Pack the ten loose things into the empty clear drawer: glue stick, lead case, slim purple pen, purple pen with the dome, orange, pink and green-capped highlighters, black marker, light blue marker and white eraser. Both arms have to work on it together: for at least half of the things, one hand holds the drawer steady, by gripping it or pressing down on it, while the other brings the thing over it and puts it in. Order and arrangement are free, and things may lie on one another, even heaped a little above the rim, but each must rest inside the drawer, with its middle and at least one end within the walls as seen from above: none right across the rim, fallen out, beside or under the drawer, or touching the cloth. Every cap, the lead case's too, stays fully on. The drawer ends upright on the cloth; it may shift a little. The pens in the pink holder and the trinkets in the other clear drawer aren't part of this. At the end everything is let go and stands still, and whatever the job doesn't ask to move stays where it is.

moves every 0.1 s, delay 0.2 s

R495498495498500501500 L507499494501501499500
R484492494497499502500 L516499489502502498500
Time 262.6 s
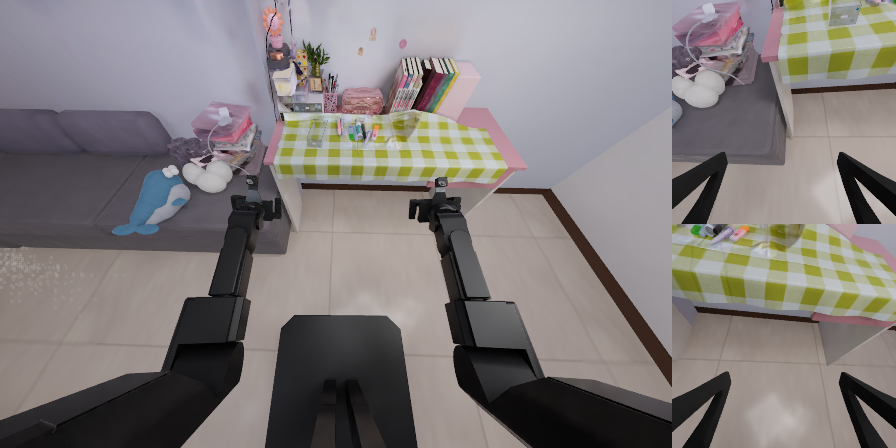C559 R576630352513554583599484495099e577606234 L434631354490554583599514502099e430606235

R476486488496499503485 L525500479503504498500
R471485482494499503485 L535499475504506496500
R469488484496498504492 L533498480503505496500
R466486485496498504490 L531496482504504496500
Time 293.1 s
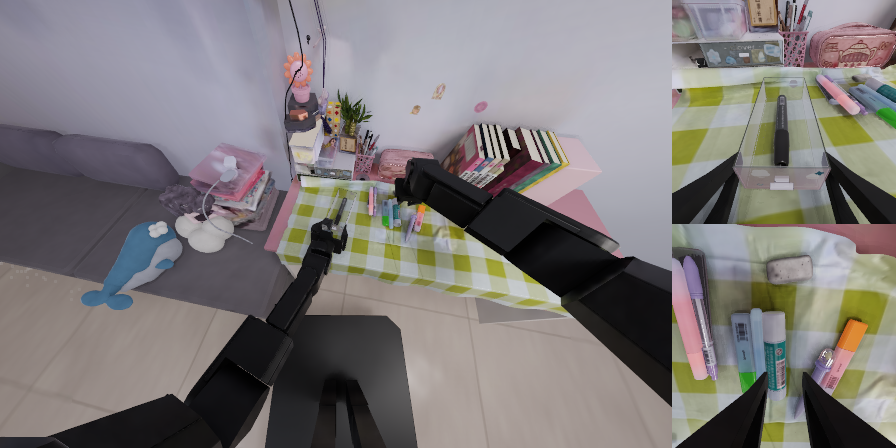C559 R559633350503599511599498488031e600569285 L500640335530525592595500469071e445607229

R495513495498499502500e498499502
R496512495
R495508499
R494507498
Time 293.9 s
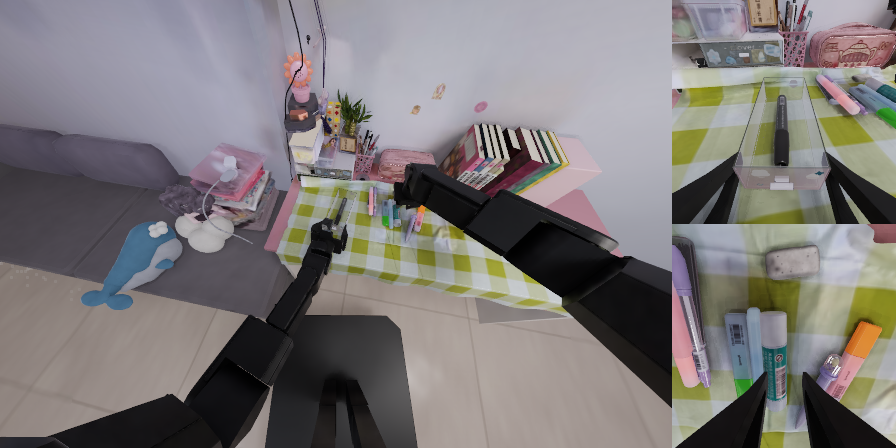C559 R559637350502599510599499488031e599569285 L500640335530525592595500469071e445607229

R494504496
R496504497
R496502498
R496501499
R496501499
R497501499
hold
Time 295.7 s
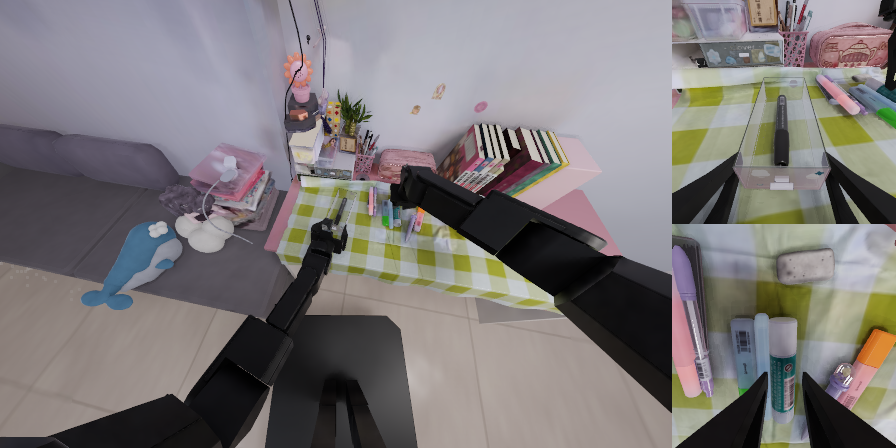C559 R557640351502599511599499489031e597570286 L500640335530525592595500469071e445607229

R505510496
R504510495
R502509495
R501508495
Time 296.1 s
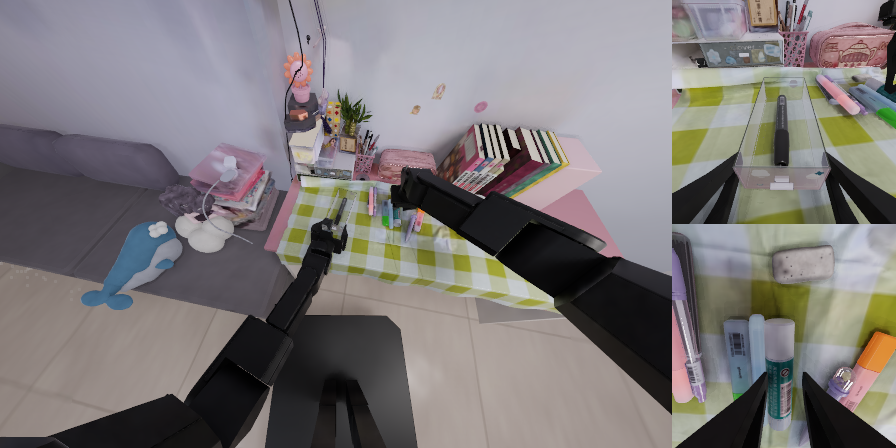C559 R558642351502599512599499490031e597571286 L500640335530525592595500469071e445607229

R500506495498501501469
R500505495499501501469
R501504496499501501476
R501505495499500501476
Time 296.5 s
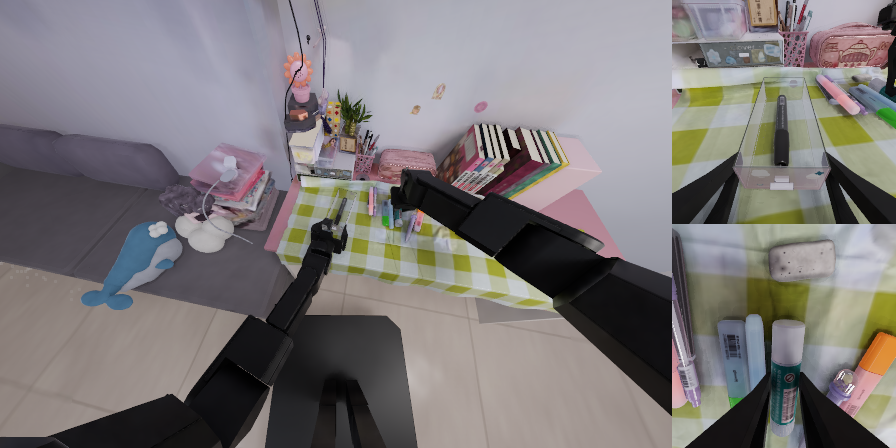C559 R558643351502599511599499489025e596571286 L500640335530525592595500469071e445607229

R501505495499500501476
R501505495
R502505494
R502505494
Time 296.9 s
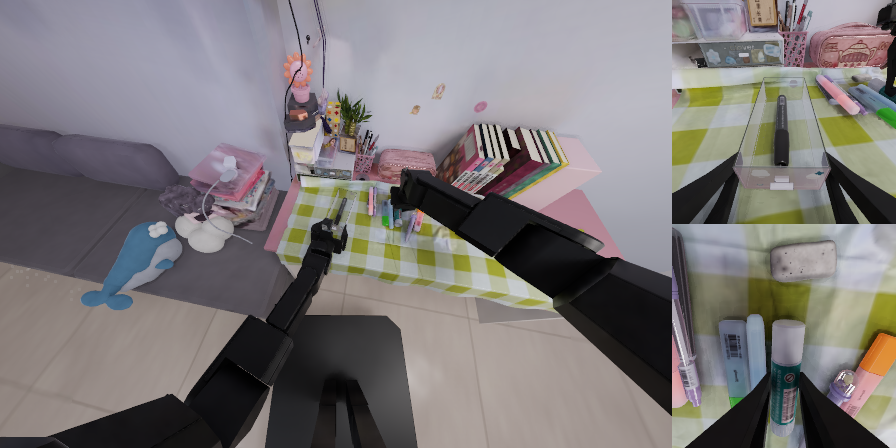C559 R558643351502599511599499490025e597571286 L500640335530525592595500469071e445607229

R502505494
R502505495
R501497495
R502488495
R501472496
R499457501
R490453507503501501490
R478455512505501502490
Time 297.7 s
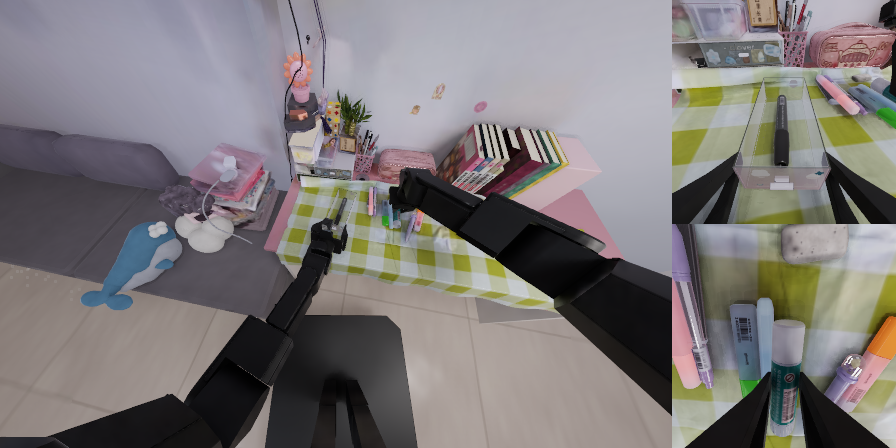C559 R555639346499600505599501489025e597570286 L500640335530525592595500469071e445607229

R463466514505500504490
R457480511504500504490e479492518
R455489508503500504490e475495518
R461489510503500503490
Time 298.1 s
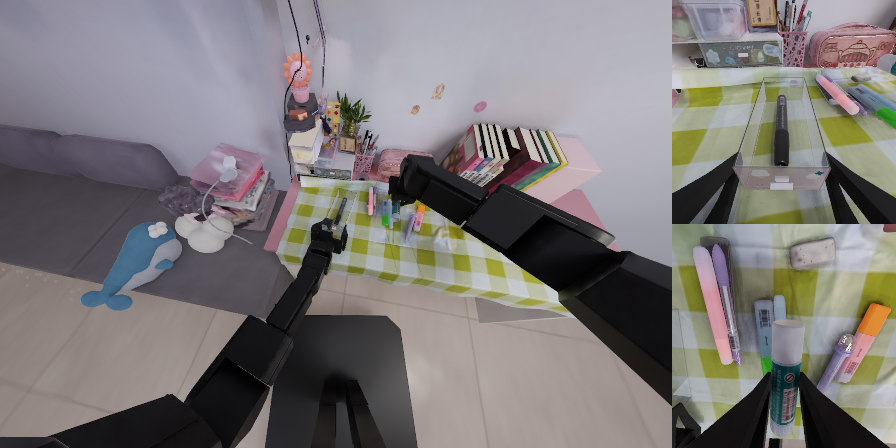C559 R547630348497600508598504483025e596568288 L500640335530525592595500469071e445607229

R464488511504502503490
R465490510503503503490
R462489510503502504490
R463490511503503504490
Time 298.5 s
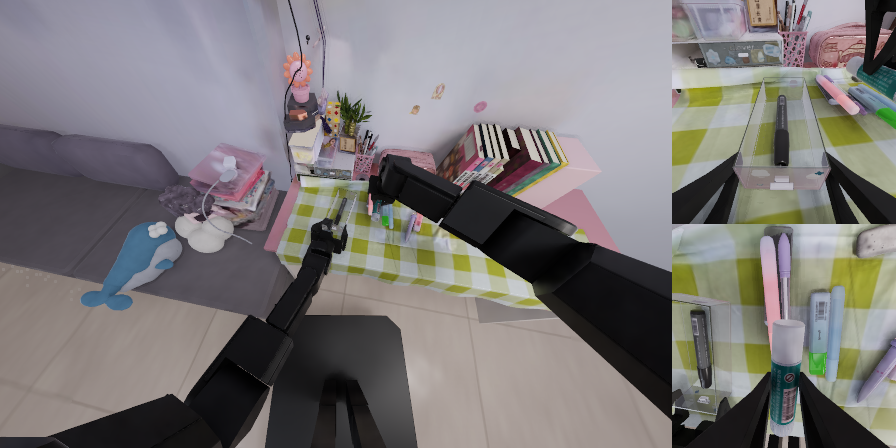C559 R532630348493599509598509482025e585570293 L500640335530525592595500469071e445607229

R466490511502504504490
R465489511502504505490
R464490511503504505490
R466490510502503504490
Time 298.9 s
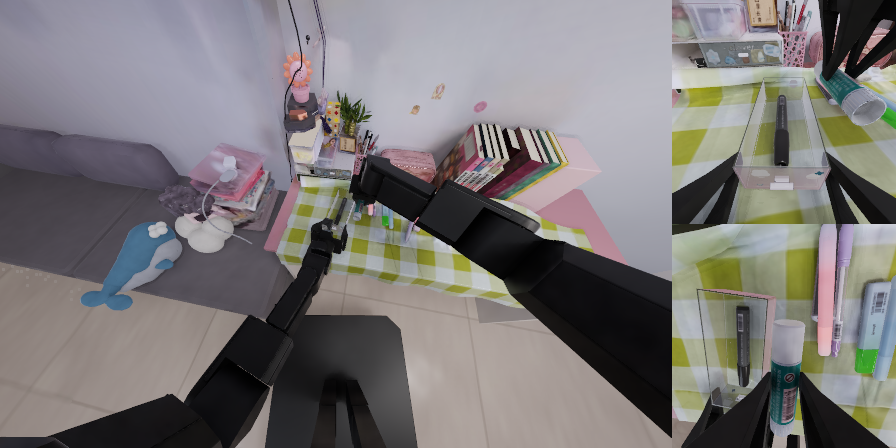C559 R518630350489599511597513478025e574572295 L500640335530525592595500469071e445607229

R468498507501503504490
R475504508502503503490
R485504506501503503490
R494507504
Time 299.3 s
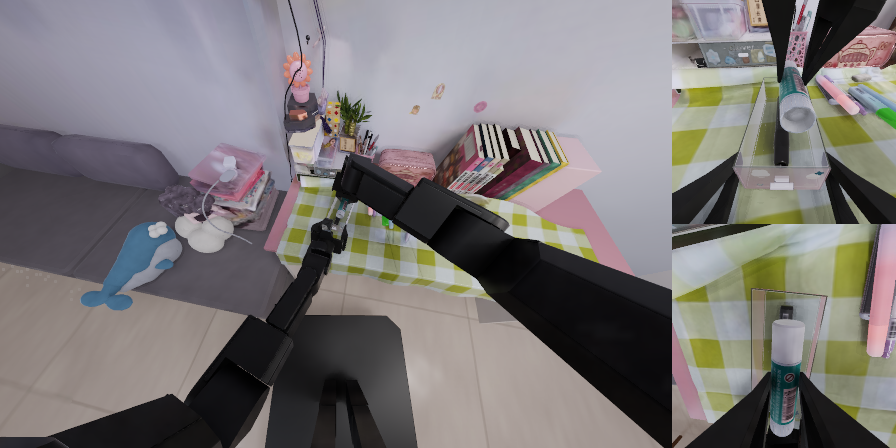C559 R505630352485598514595518475025e565573296 L500640335530525592595500469071e445607229

R500512502
R501515500
R499511500
R499504501
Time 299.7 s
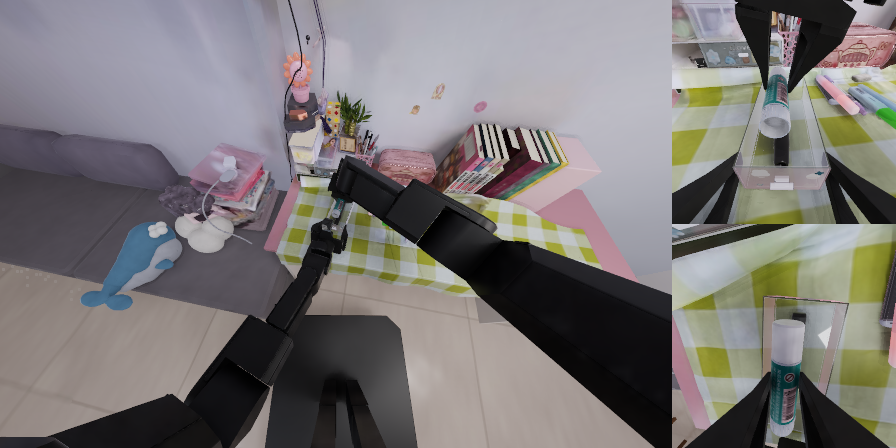C559 R504635353485598515595518475025e561575295 L500640335530525592595500469071e445607229

R499502502
R499503502
R499505501
R498506500
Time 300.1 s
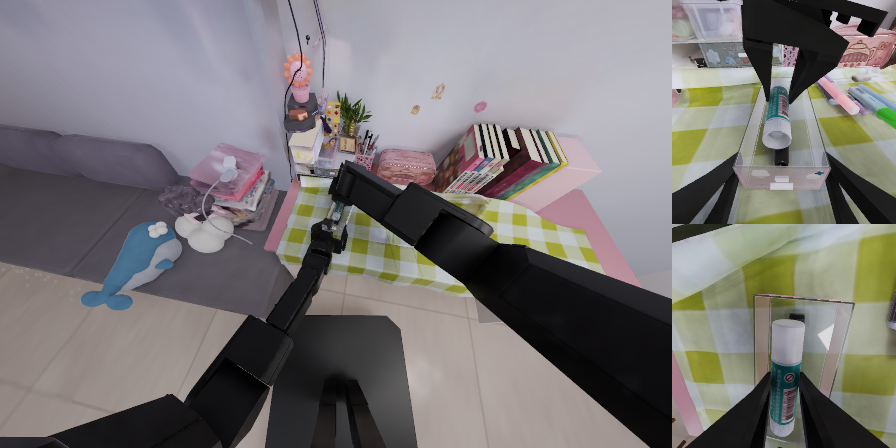C559 R505637353485598515595518474025e560576294 L500640335530525592595500469071e445607229

R498506501
R500504500499501500514e499497502
R503504499499501500507e501497502
R506502501499500499506
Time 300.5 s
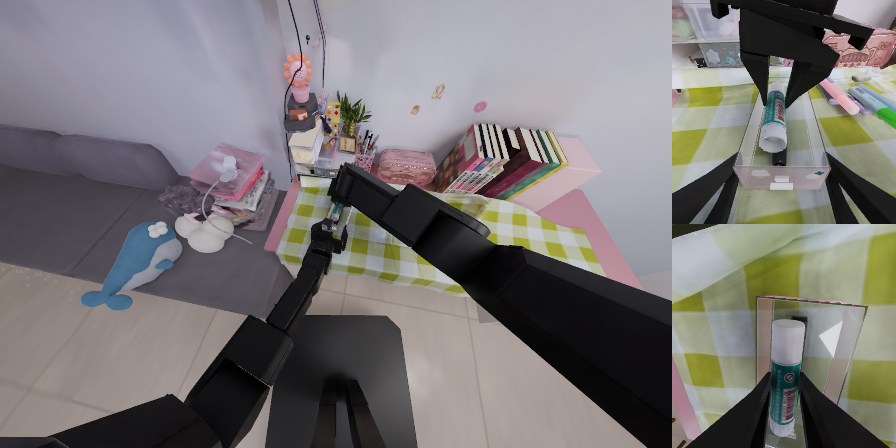C559 R502639354483597516594521475025e559576294 L500640335530525592595500469071e445607229

R505499503
R504497504
R504497504
R503497503
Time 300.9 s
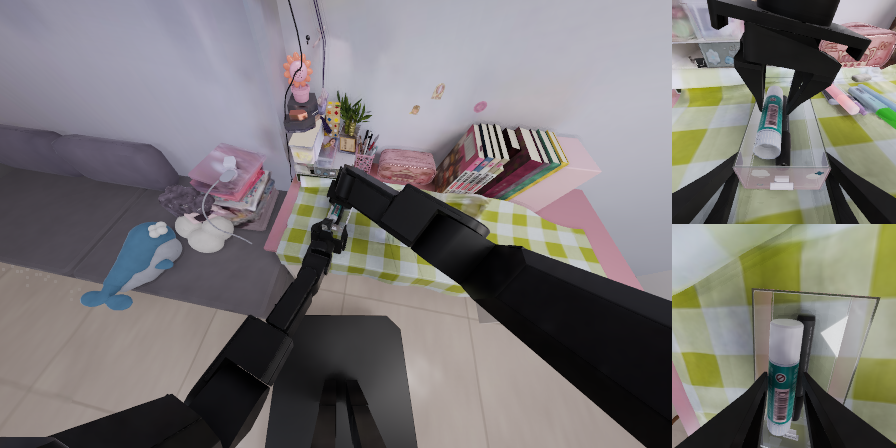C559 R503640353483598514594520474031e559576294 L500640335530525592595500469071e445607229

R502498502
R500498501
hold
R501492499
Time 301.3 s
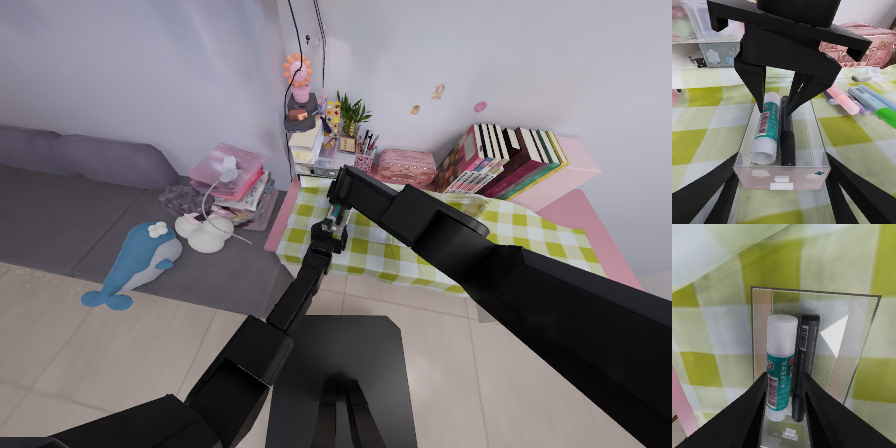C559 R503640352483598514595520474031e560576294 L500640335530525592595500469071e445607229

R502484498
R514478497502501499500
R527475497502503498500
R524481500503502498500
R525489499503502497500
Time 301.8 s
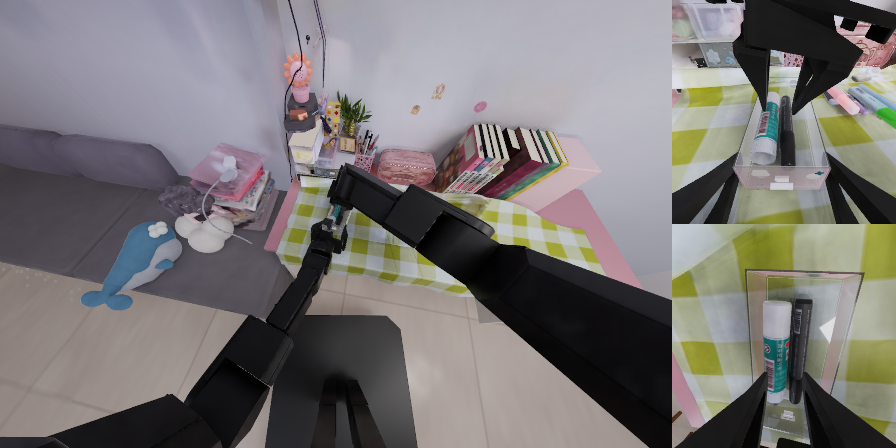C559 R507636349485598511594518471031e563576294 L500640335530525592595500469071e445607229

R528493494501503497500
R532495493501504497500
R539497493501505496500
R535498489500505496500
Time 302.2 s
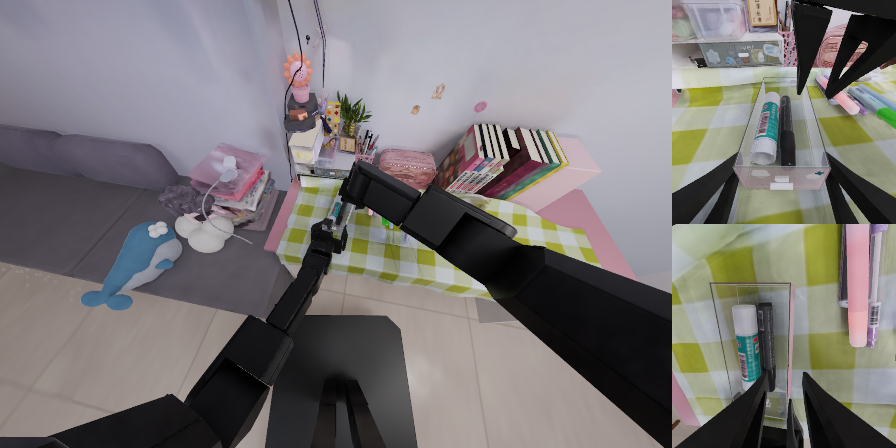C559 R518632348489599513593514466031e573575293 L500640335530525592595500469071e445607229

R532501487500504496500
R533502487500504497500
R535501486499504497500
R535501487499504496500
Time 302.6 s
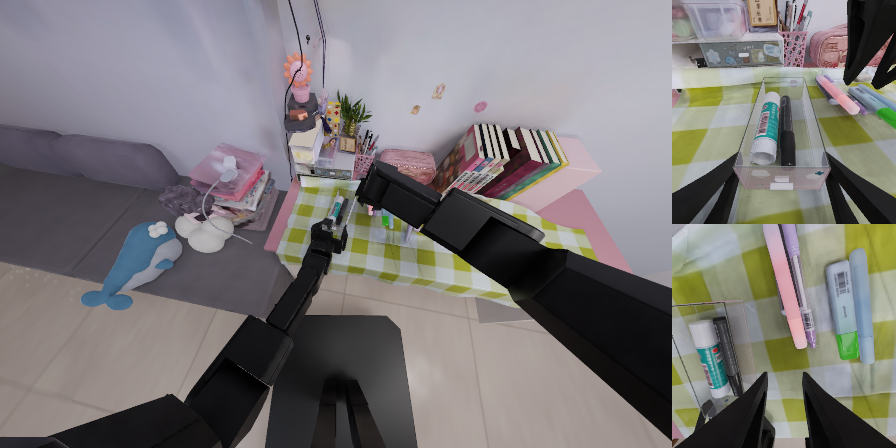C559 R530631344495599513591510460031e582574290 L500640335530525592595500469071e445607229

R536501488500504496500e523502486
R534501486499505496500e523503484
R532503484498505498500
R535499490500505497500
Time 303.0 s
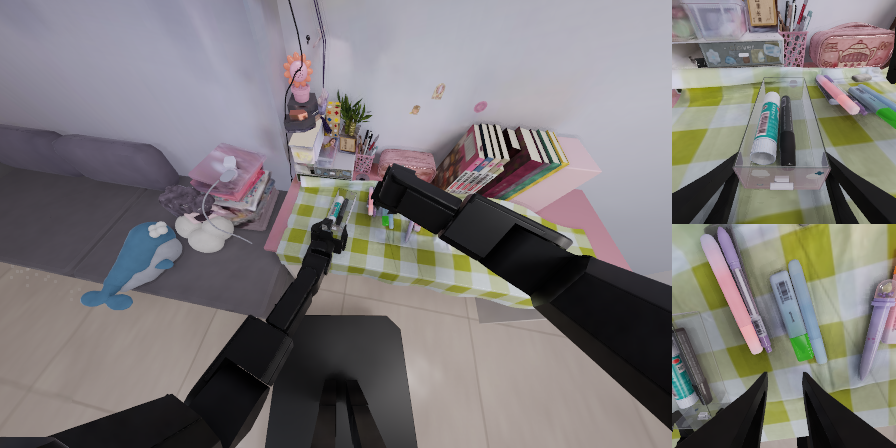C559 R543632339502599511589503454031e591574287 L500640335530525592595500469071e445607229

R537497490500506497500
R534498490500505497500
R529499490501503499500
R522499492
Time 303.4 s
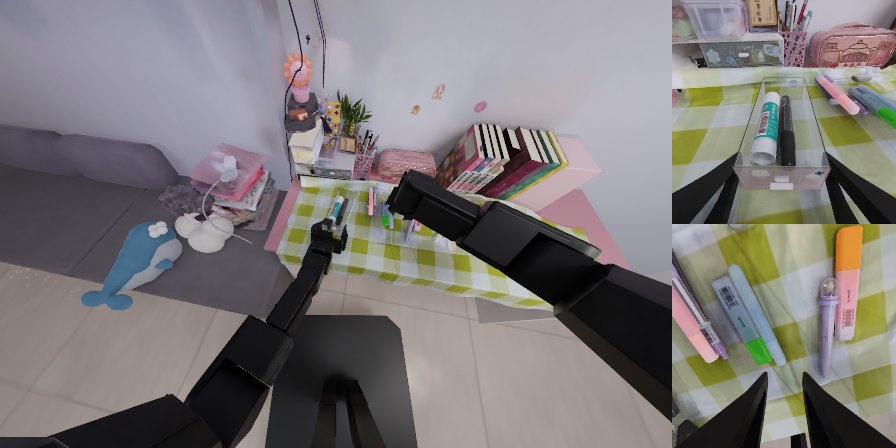C559 R556632335507599509586498448031e598573282 L500640335530525592595500469071e445607229

R519498494
R510503497
R504506498500501501500
R500509497
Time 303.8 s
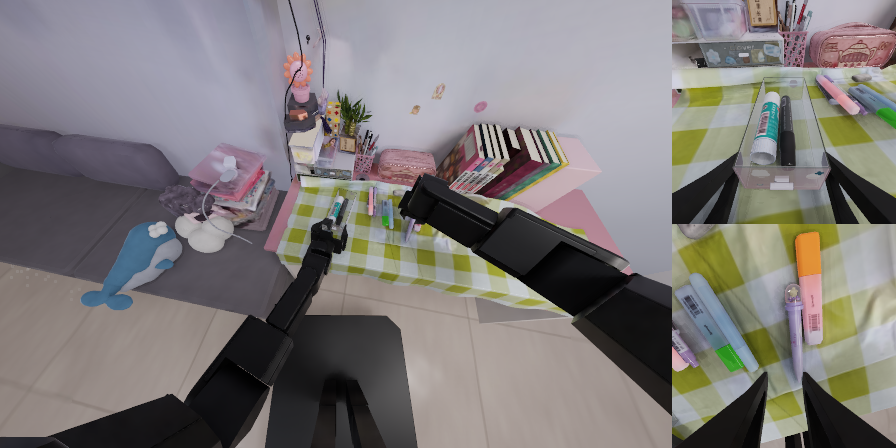C559 R563632334508599510585499447031e603573278 L500640335530525592595500469071e445607229

R500509498
R501509498
R499510497499501502500
R497510497498501503500
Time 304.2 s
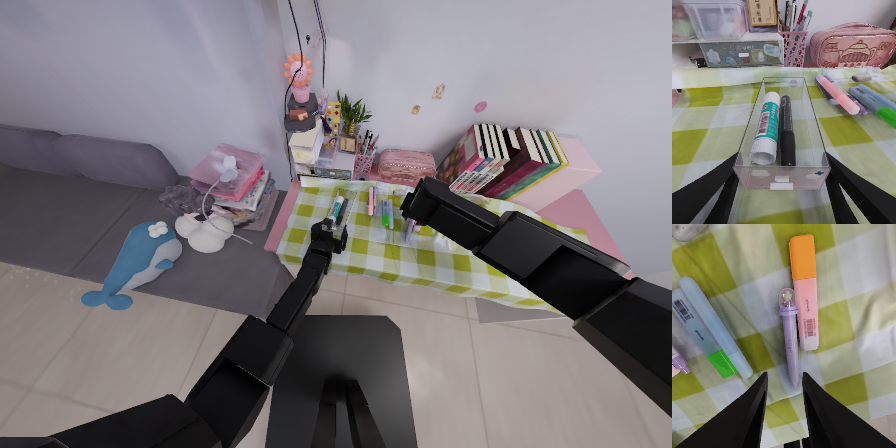C559 R564635333509599510585498447031e604574277 L500640335530525592595500469071e445607229

R497507498
R497503500
R497501500
R496501500
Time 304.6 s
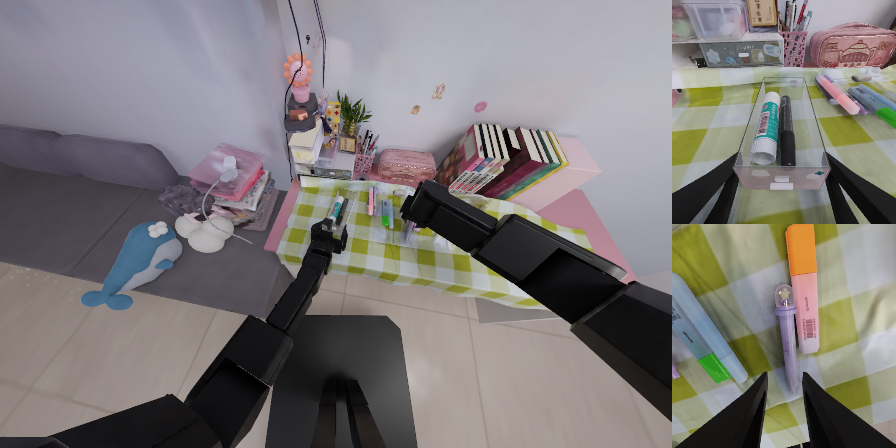C559 R564637332507599508585498447031e603575276 L500640335530525592595500469071e445607229

R497501500
R496501500
R498501499
R499501498
hold
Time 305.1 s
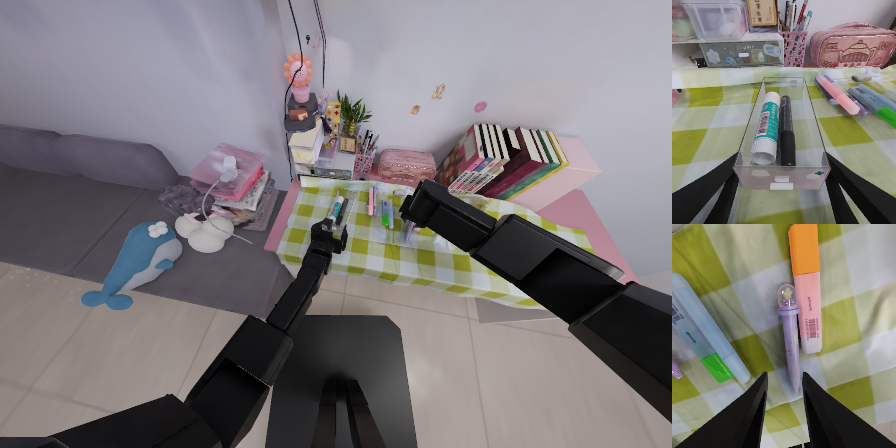C559 R563638332506599508585499447031e603576276 L500640335530525592595500469071e445607229

hold
hold
R505501499501493500500
R510502498501487500500
R511508496500492499500
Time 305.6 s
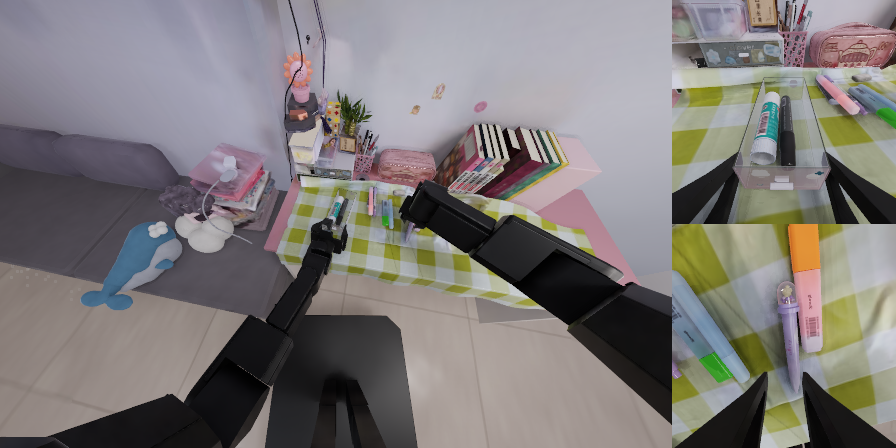C559 R562638333505599509587500450031e603576275 L500640335530525592595500469071e445607229

R514510497
R506509497
R505508497
R505507500
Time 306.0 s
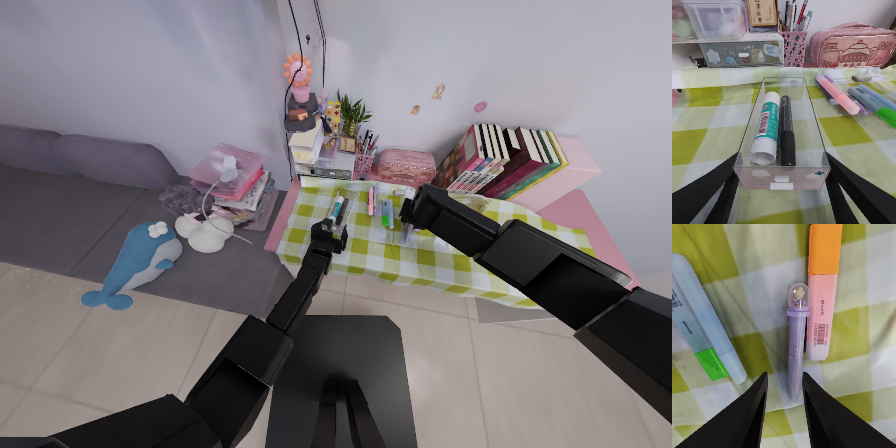C559 R564641332504599510590500457031e605576273 L500640335530525592595500469071e445607229

R506508500
R504507499
R501507499
R499507500
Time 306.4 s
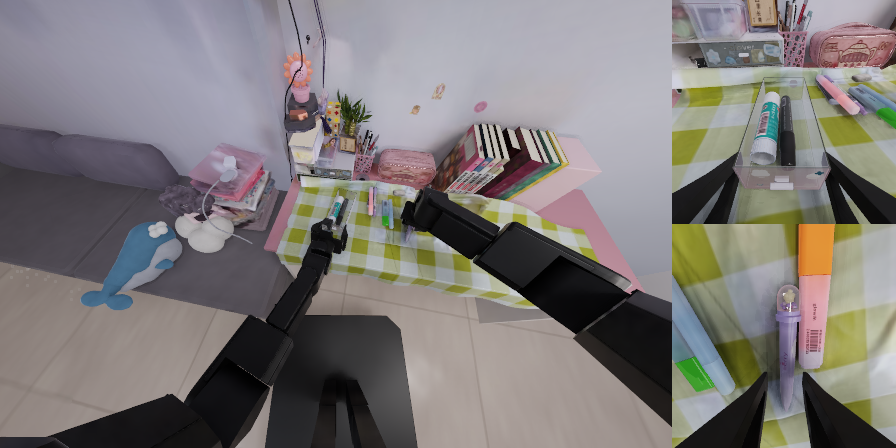C559 R566644332506599510590499457031e604577272 L500640335530525592595500469071e445607229

R499506499
R500504498
R500504497
R501504497498500500469
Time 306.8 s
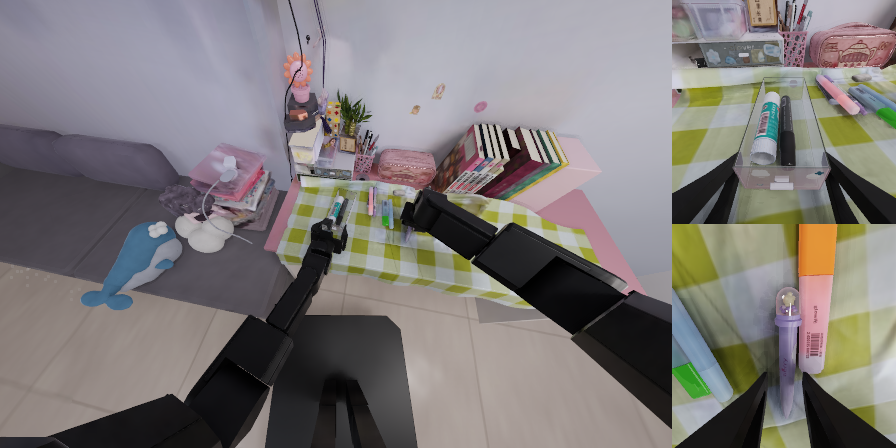C559 R566644333505599511590500457031e604578272 L500640335530525592595500469071e445607229

R501504497498500500469
R501503497499500499483
R500502498499500499488
R499501498499500500488
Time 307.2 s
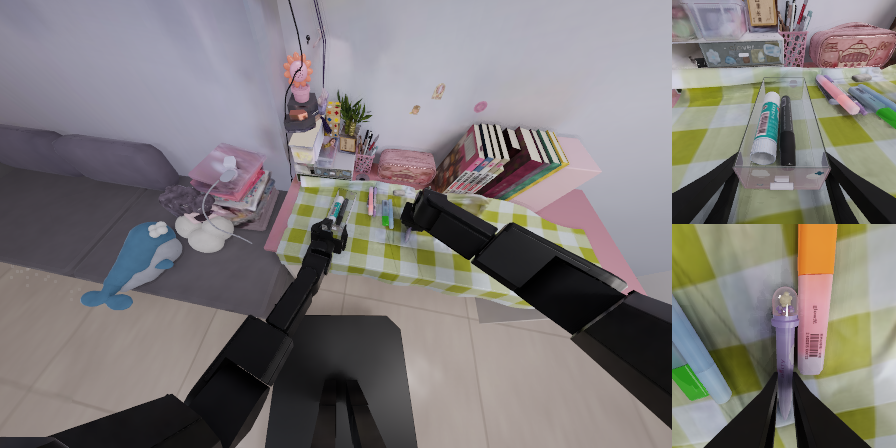C559 R566645333505599510590500456013e604578272 L500640335530525592595500469071e445607229

R500501499500500500488
R500492499
R500485498
R499467501
R498452506502498500490
R489453515505497499490
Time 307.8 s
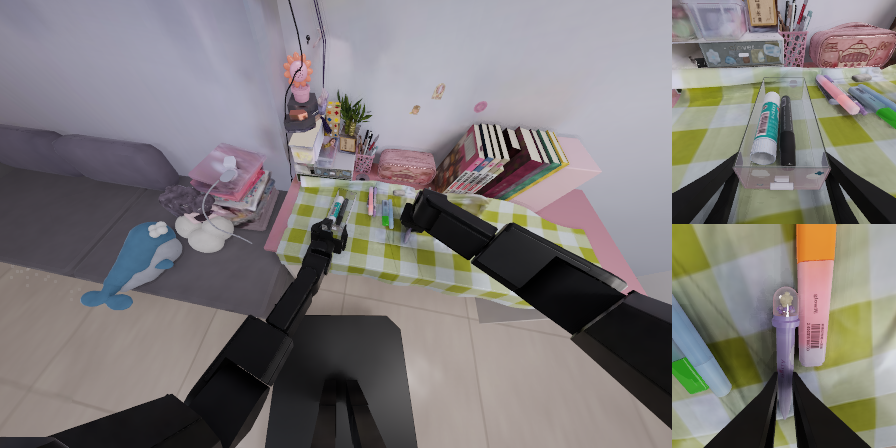C559 R563644328503600504589499455013e604576274 L500640335530525592595500469071e445607229

R480458523506496498490
R475474514503496499490
R468484514503496500490
R462488515503496501490
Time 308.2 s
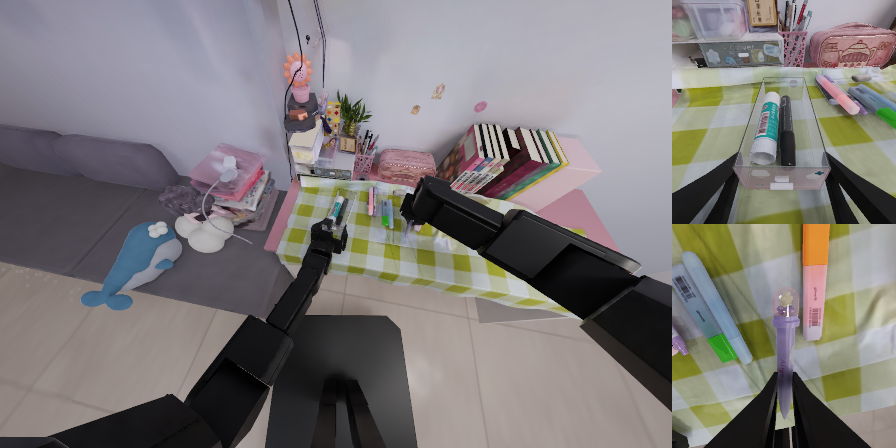C559 R560632332505600506590498456013e603572279 L500640335530525592595500469071e445607229

R462489517503496500490
R465490518503497499490e473490526
R467492518502498499490e472489525
R468490518502497499490
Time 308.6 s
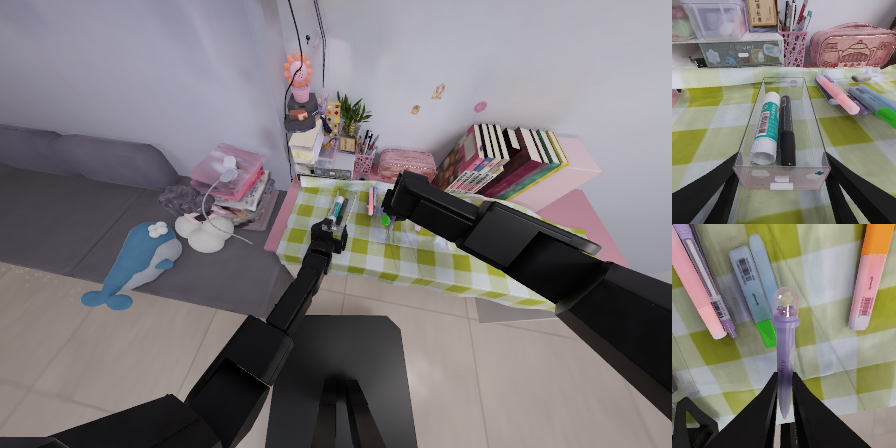C559 R545631335503600507591500459013e594572286 L500640335530525592595500469071e445607229

R466490518503497499490
R467492518503498499490
R468491518503498499490
R467491519502498499490
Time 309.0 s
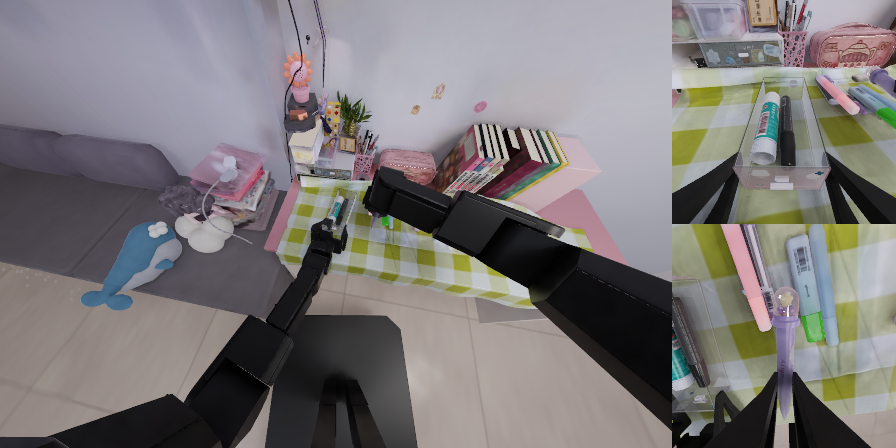C559 R531632338502600506593500462013e582571293 L500640335530525592595500469071e445607229

R467490520503498498490
R468490519503498498490
R468494517502497499490
R473497517502498499490
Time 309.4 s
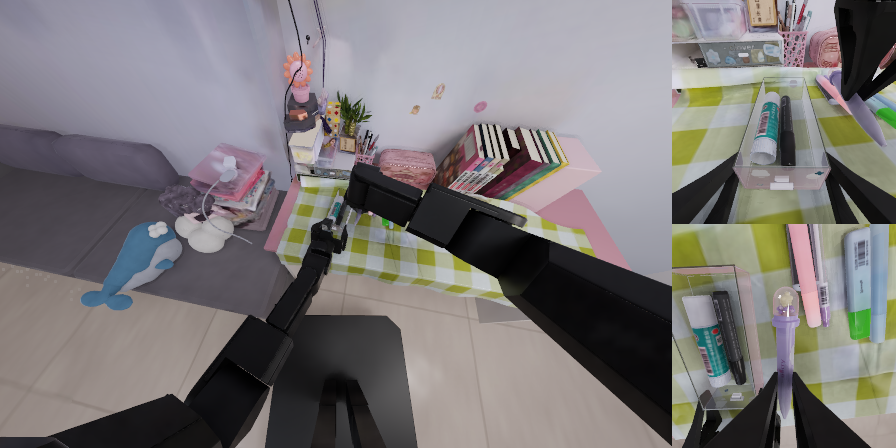C559 R517631342502600506593500464013e569571297 L500640335530525592595500469071e445607229

R481497516
R491501513
R499504513
R502506509
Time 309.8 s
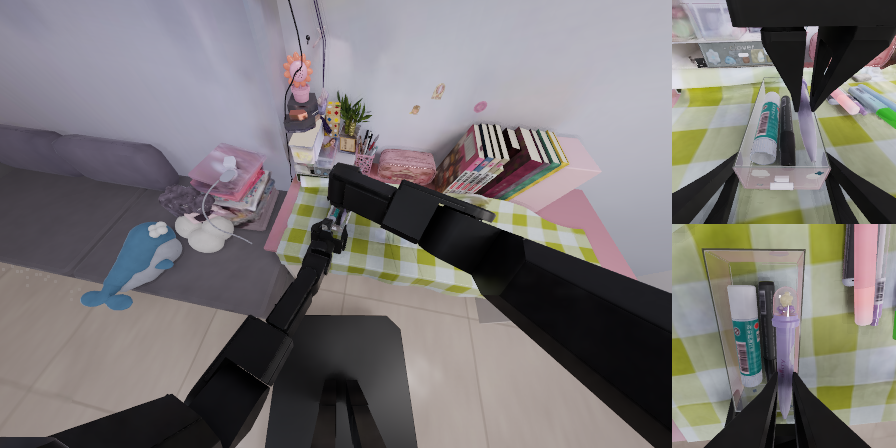C559 R508634345504600508595499468013e559571298 L500640335530525592595500469071e445607229

R500505506
R498502503
R499504501
R500505502
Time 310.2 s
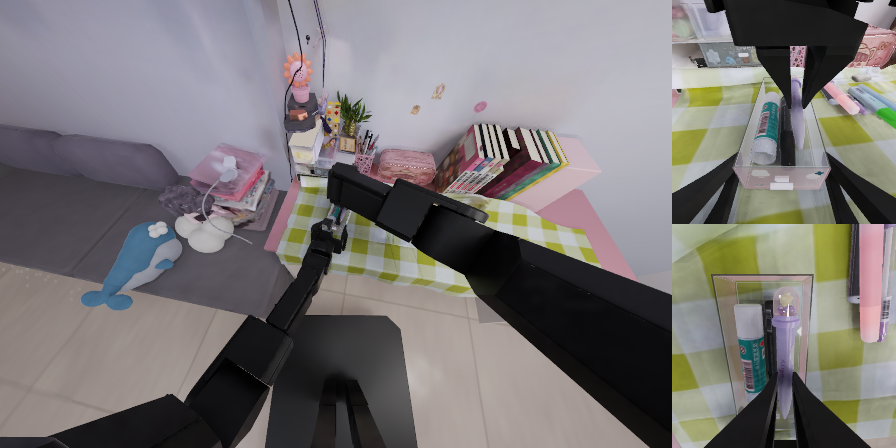C559 R508636348504599509594499467013e557571298 L500640335530525592595500469071e445607229

R500505501
R500505500
R500505501
R500502502
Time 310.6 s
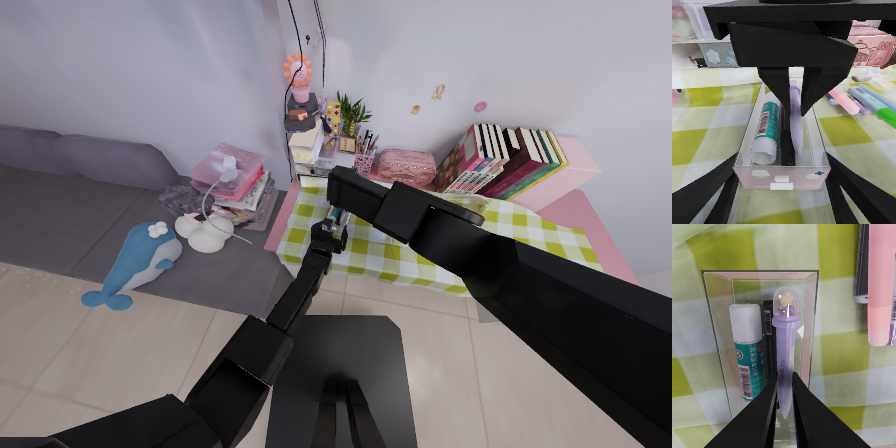C559 R508639348505599509594499467013e556572297 L500640335530525592595500469071e445607229

R499499502500500500514
R499497502501500501509
R499497502501500501507
R499497502
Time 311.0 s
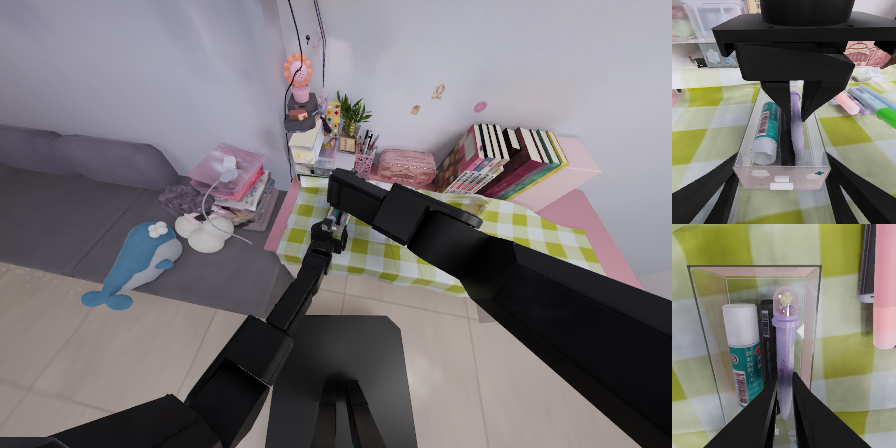C559 R508641348505599509594499467022e555573296 L500640335530525592595500469071e445607229

R499497502
R500496502
R500497502
R500497502
